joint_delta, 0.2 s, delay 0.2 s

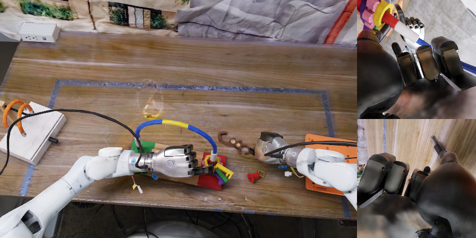R joints -53 -67 -15 -106 -86 38 -2, 518 -289 50, 44 -23 -87, -45 -90 1, 33, tips -2 -140 244, -2 -185 245, 9 -146 145, 33 -145 138, 48 -147 128. L joints 34 38 49 -84 101 -27 58, 420 -82 109, 38 -73 -57, -6 -64 77, 26, tips -36 151 231, -35 185 230, -13 155 133, 7 158 128, 24 168 121. Camera -8 -32 1105, 51 4 -86, 8 -100 0

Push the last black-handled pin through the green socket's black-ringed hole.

R500500500500500500500499t500500500i500500500 L501535493466474491494503t500500500m500500500l500500500
